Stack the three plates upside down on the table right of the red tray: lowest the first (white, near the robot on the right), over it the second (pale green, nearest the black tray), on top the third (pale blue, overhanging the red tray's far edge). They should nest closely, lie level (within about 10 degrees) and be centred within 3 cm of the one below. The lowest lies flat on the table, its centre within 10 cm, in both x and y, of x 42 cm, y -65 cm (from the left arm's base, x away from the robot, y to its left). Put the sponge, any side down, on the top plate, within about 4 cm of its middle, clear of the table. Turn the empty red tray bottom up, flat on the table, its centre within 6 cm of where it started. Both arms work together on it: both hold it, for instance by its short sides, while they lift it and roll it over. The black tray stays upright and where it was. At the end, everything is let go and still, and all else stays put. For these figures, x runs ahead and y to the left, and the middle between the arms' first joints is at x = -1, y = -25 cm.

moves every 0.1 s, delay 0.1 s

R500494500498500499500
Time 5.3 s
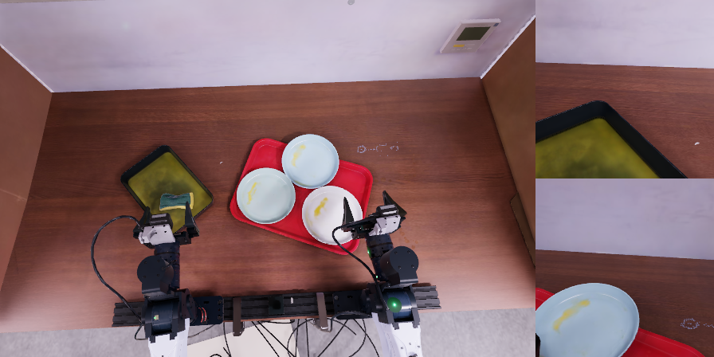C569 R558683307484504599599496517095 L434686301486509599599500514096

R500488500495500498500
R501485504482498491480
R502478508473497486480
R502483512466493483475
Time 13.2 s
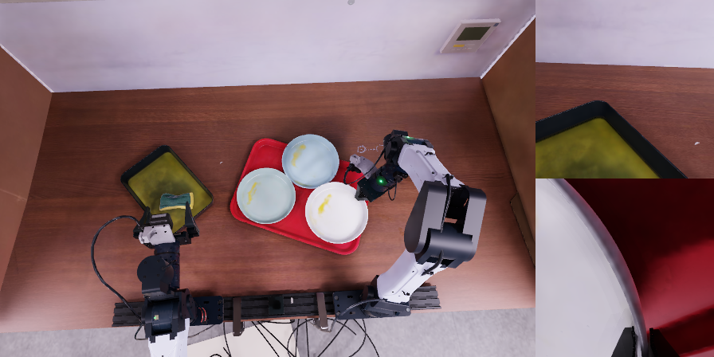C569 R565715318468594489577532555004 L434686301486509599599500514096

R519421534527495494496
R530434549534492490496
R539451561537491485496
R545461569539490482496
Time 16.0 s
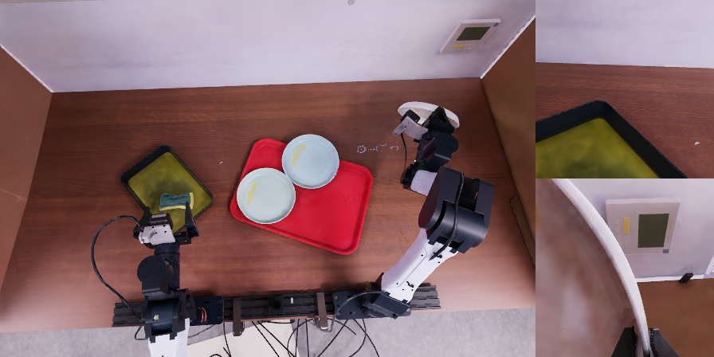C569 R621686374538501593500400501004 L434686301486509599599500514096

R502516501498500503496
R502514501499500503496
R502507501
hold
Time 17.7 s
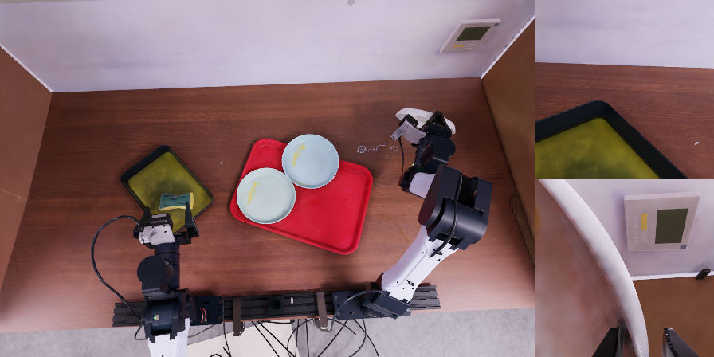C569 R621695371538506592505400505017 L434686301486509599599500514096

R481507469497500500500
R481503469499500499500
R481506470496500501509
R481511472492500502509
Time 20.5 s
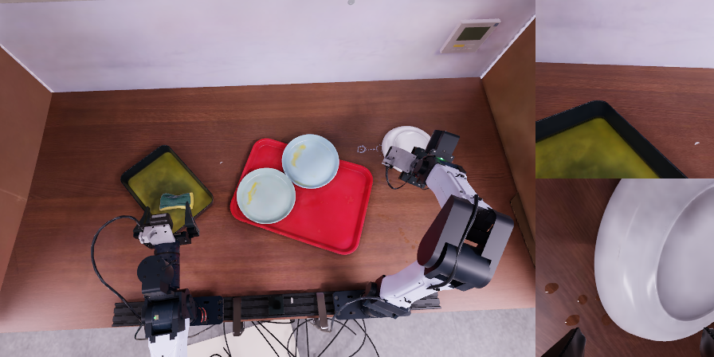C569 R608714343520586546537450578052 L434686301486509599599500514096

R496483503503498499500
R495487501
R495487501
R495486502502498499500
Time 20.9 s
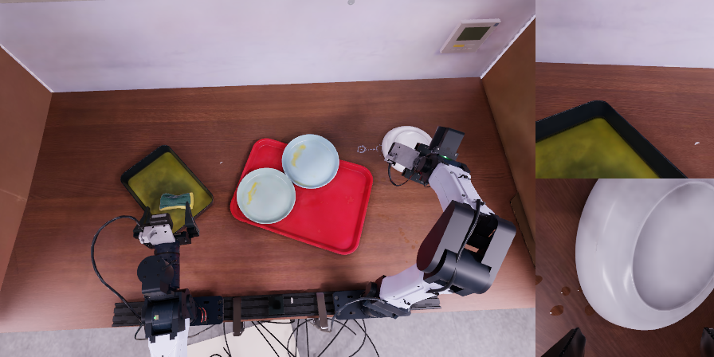C569 R608711344520586548537448577052 L434686301486509599599500514096

R496486503503498499500
R497488504503498499500
R498493502
R498498501
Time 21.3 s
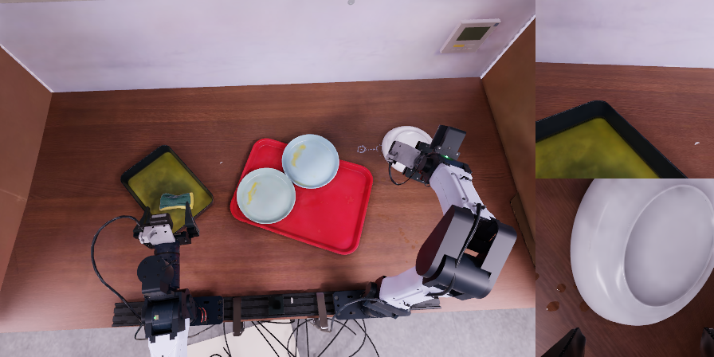C569 R608708344521584550536446576052 L434686301486509599599500514096

hold
hold
hold
hold
hold
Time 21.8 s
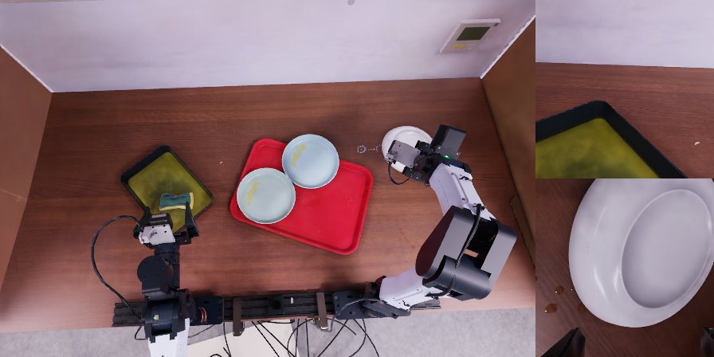C569 R607708344520584550535446577052 L434686301486509599599500514096

R496494501500501502500
R491489502500502503500
R467483506502508513494
R446481509504515523494
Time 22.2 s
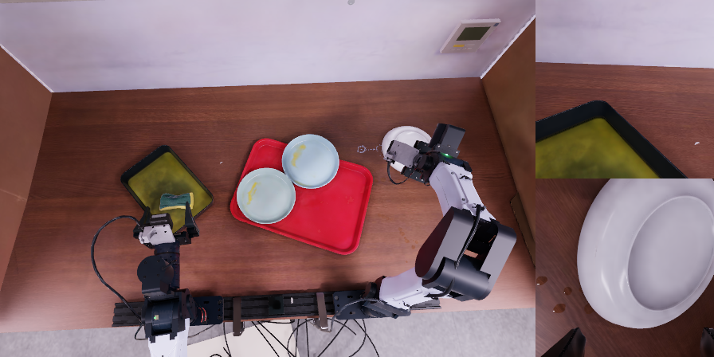C569 R603706344517586548537449578050 L434686301486509599599500514096

R428486508504523532492
R421491505502529537495
R419497497497533539494
R419499492493535540500
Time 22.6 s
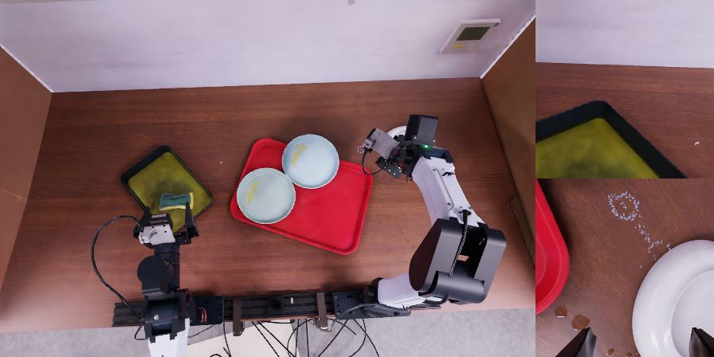C569 R577702344498589546564466569041 L434686301486509599599500514096

R421499485488538539495
R422499481485539538500
R424498475481541535500
R425498469477541533500
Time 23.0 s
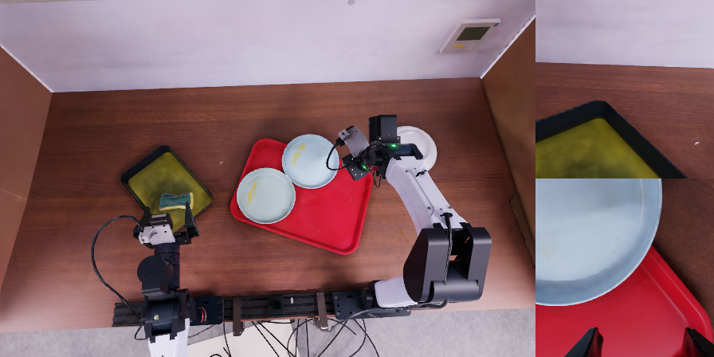C569 R550703337478591536588502548036 L434686301486509599599500514096

R429501462472542529500
R431503458469543526500
R441512457469541521495
R450519457469539516495
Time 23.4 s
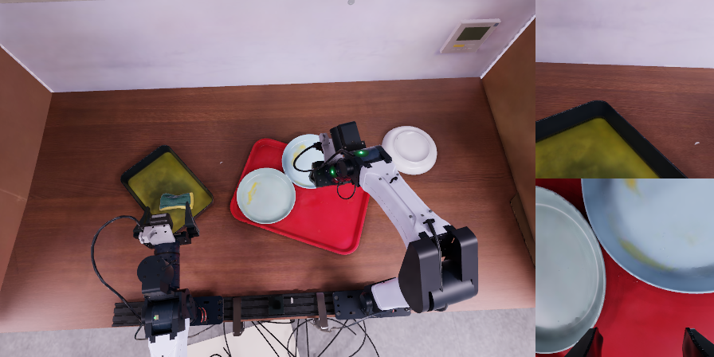C569 R529703326465591522593531516035 L434686301486509599599500514096

R472535467475530510500
R487547479483521505500
R499545488488513502500
R504541488489508499500
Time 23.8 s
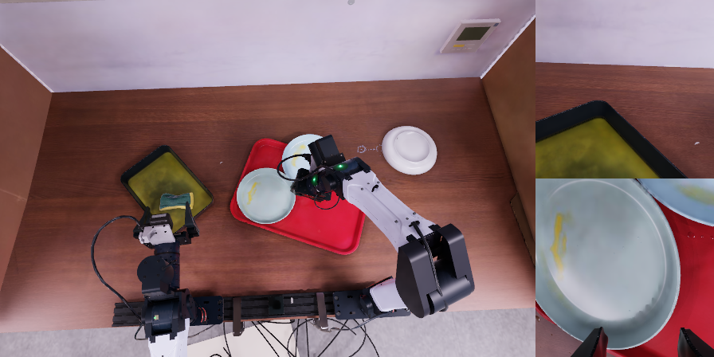C569 R518709318458589515589544487032 L434686301486509599599500514096

R504530490492505498500
R504523492494503498500
R504520492494502498500
R505520492494502498500
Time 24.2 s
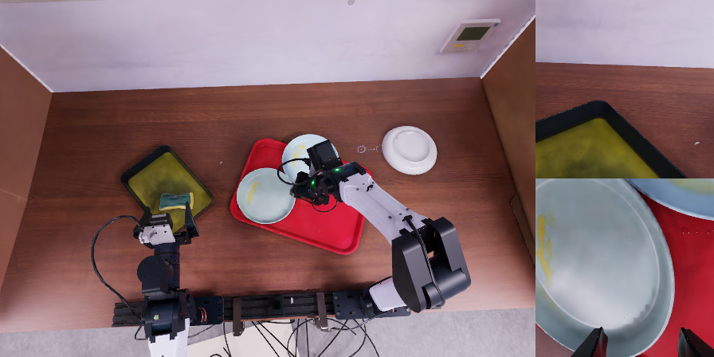C569 R518713318458590514588544482032 L434686301486509599599500514096

R505520492494502497500
R505520492494502497500
R504516493495502498500
R503509496498501499500
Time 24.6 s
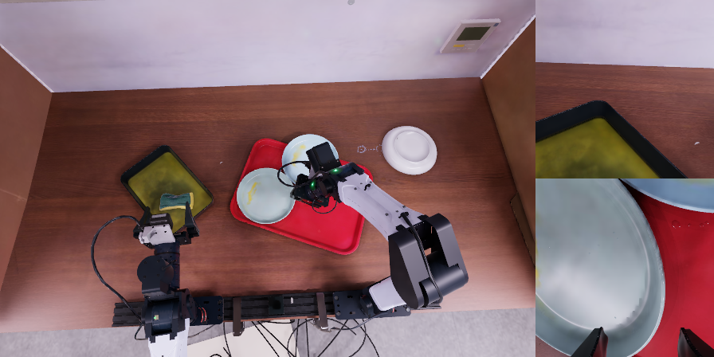C569 R518716316459591511588542480032 L434686301486509599599500514096

R502503499
hold
hold
hold
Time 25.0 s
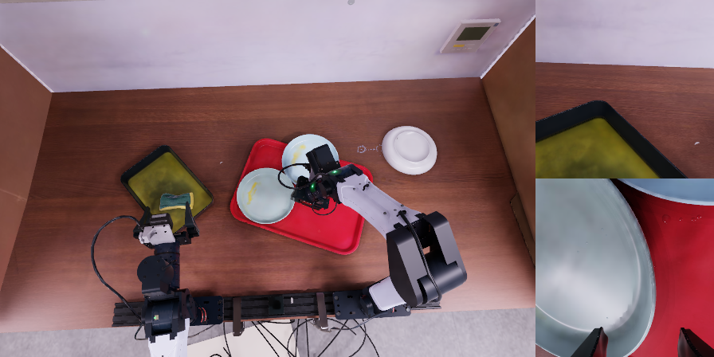C569 R519718315459591510588542479032 L434686301486509599599500514096

R499507501501500499500
R497514502503500498500
R498519500
R500519497
R501517498499501498495
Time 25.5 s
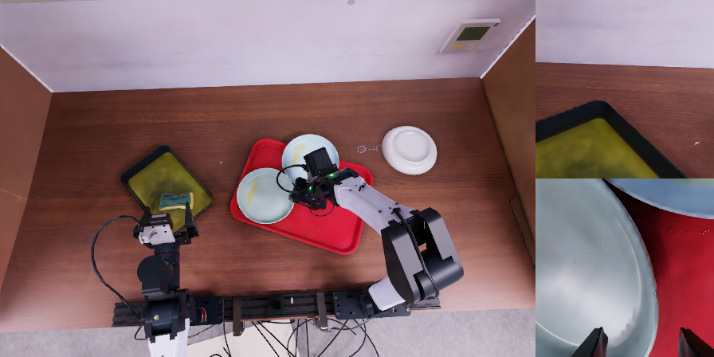C569 R517722316459590513588543480032 L434686301486509599599500514096

R500515499499501498495
R498514499500500498491
R497513499500500499493
R498510499500500499494
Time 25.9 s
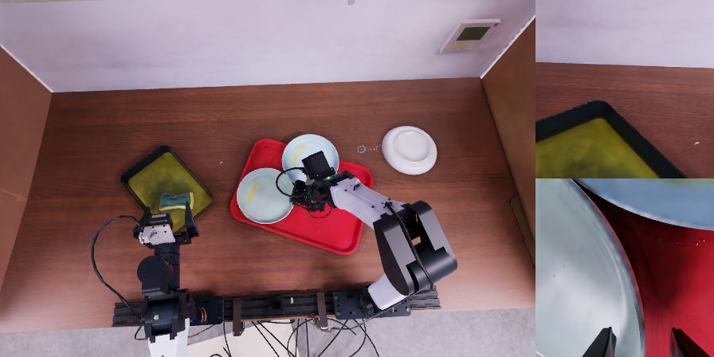C569 R517727316460591513588542480021 L434686301486509599599500514096

R498508499
R498505499
R499503499
hold
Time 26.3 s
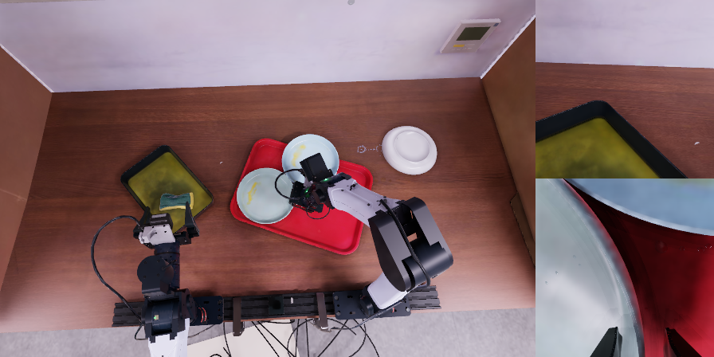C569 R516729316460591513588542479019 L434686301486509599599500514096

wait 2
R499501500500500499492
R498502500500500499492
R498502500500500499493
R498501501
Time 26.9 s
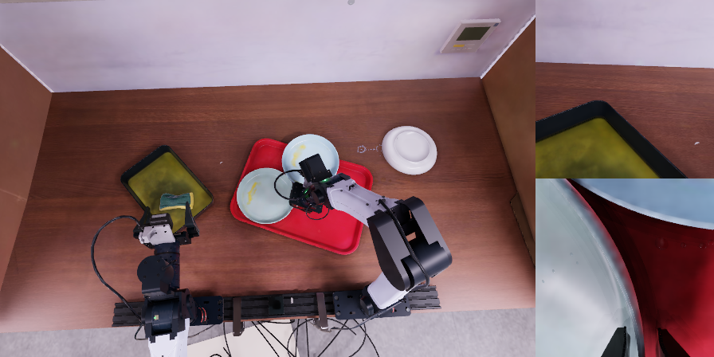C569 R516729316460591512589541479009 L434686301486509599599500514096

R499499501500500500491
R500499501500500499493
R501499501500500499495
R501499501500500499495
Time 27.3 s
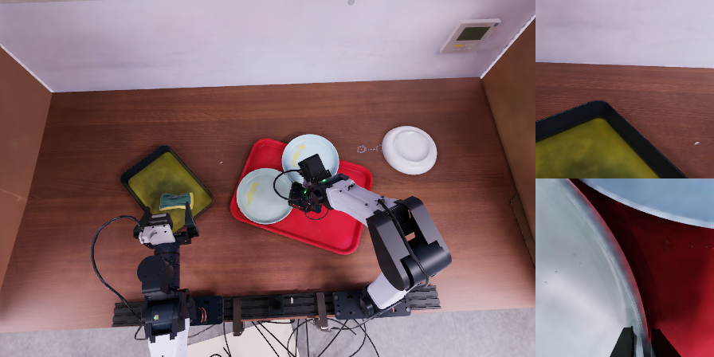C569 R515729316460591513588542479005 L434686301486509599599500514096

R501499501500500499495
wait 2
R501499502
R500498502
R500498502
R500498502
R500499502
R500499502
R500499502
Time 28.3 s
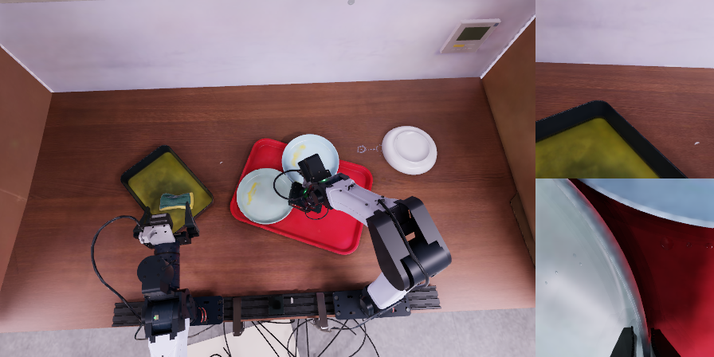C569 R516729316460591512589541479005 L434686301486509599599500514096

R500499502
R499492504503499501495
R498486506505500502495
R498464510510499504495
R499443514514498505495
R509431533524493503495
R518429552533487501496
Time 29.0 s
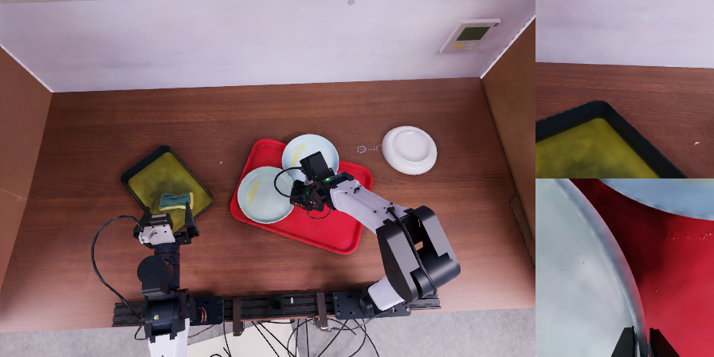C569 R517719318461590520589542485004 L434686301486509599599500514096

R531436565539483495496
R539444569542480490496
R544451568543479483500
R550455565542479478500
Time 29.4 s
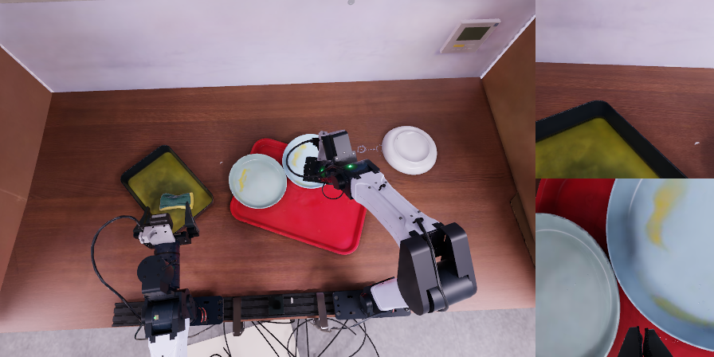C569 R528703341463579549593535513000 L434686301486509599599500514096

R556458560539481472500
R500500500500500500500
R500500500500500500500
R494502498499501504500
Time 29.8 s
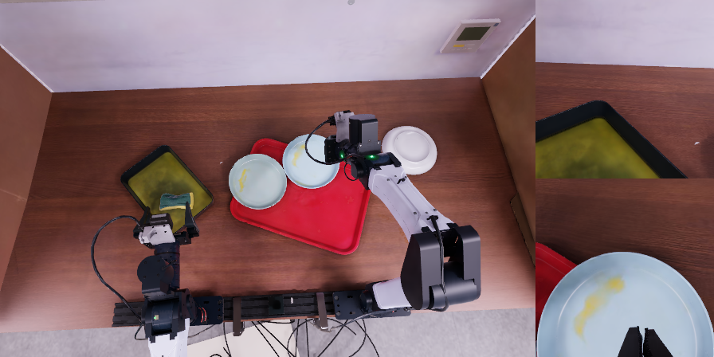C569 R536697350470573561595518526000 L434686301486509599599500514096

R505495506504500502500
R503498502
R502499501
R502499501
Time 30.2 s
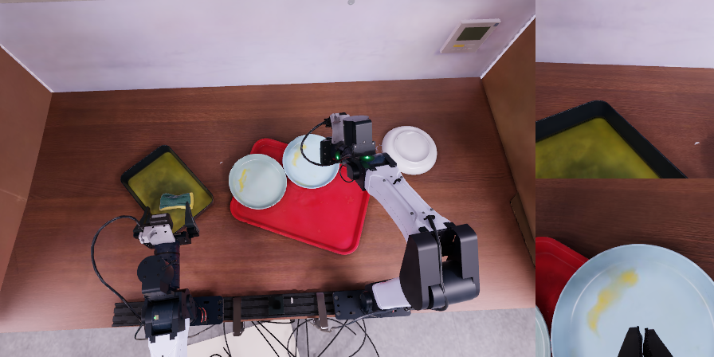C569 R537696351470572563595517525000 L434686301486509599599500514096

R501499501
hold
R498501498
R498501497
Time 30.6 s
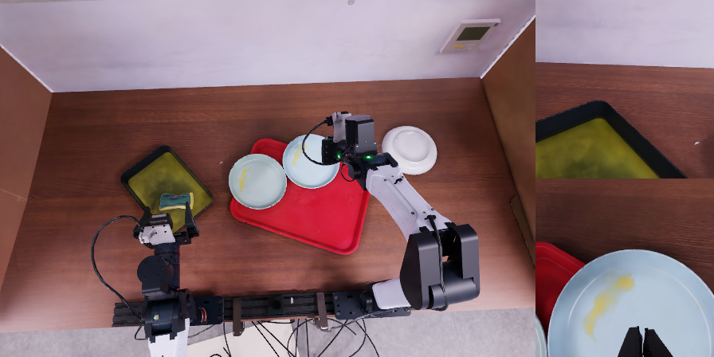C569 R538696352470570564595518525000 L434686301486509599599500514096

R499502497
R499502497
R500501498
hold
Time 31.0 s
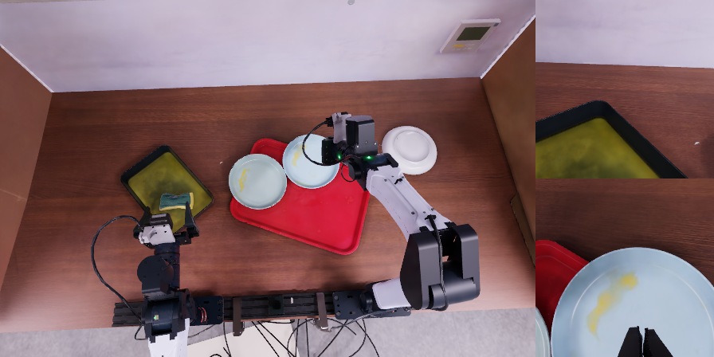C569 R538696352468571563595519526000 L434686301486509599599500514096

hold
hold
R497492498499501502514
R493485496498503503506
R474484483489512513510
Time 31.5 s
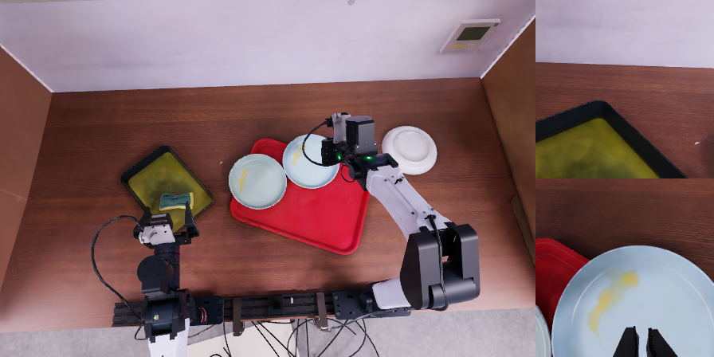C569 R538697351468572562595520526005 L434686301486509599599500514096

R455479474484521523507
R441481465480530530516
R441488460476537532511
R447499453471543531511
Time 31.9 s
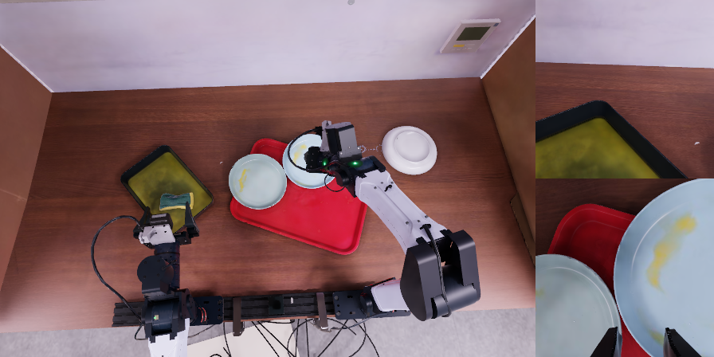C569 R521697338461577551590544501023 L434686301486509599599500514096

R453511445466546529506
R463524444466546524505
R470531448468545520500
R483538466478535513500
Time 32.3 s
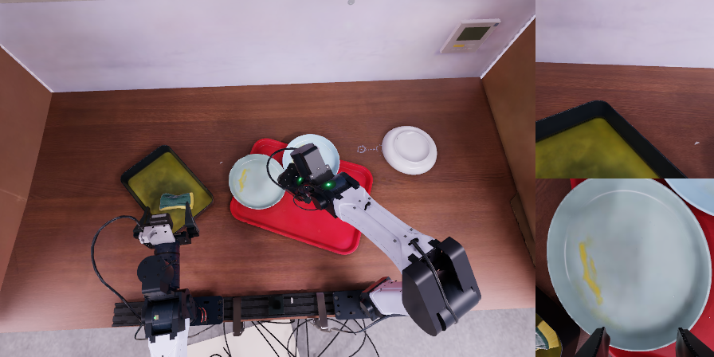C569 R505705318459583537569555452031 L434686301486509599599500514096

R492542484487526508500
R501537495493516502500
R504533495494510498500
R502518497497506498500
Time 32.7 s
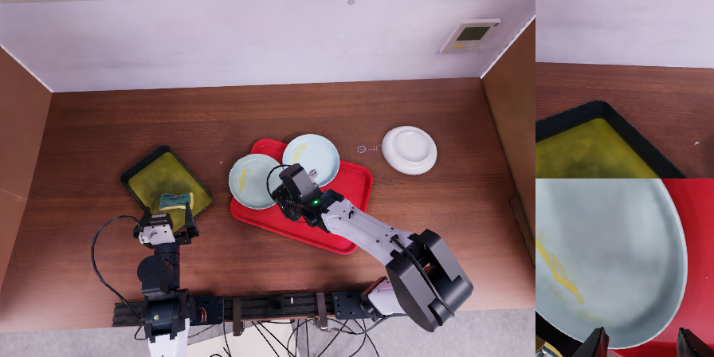C569 R503715315459584536554554435031 L434686301486509599599500514096

R500508499499504498500
R500505499500502498500
R500505500
R500505499
